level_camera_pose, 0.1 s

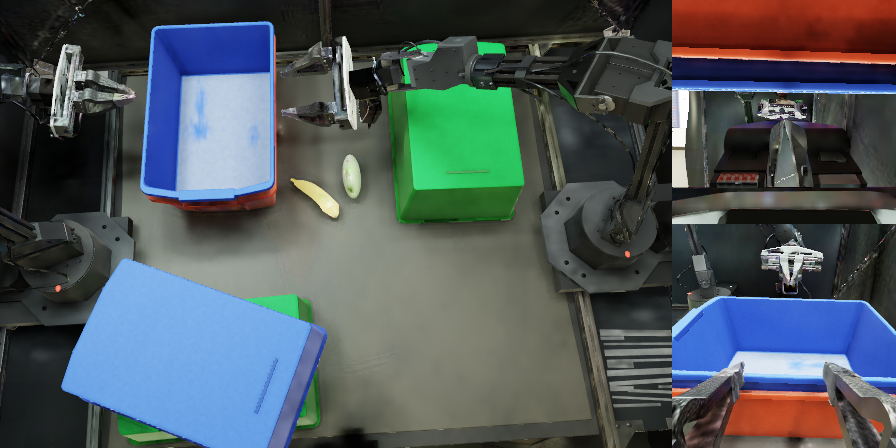R -91 859 510, -96 27 -6, -6 -1 100, 64. L -354 861 506, 96 28 3, -4 3 100, 0. Camera 1061, -1 95 31, 100 1 0
R477715377404527494494499600064 L411715376596528503496503600000

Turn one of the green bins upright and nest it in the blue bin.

R485704381403523491490496599063 L418708378594534495505501600000
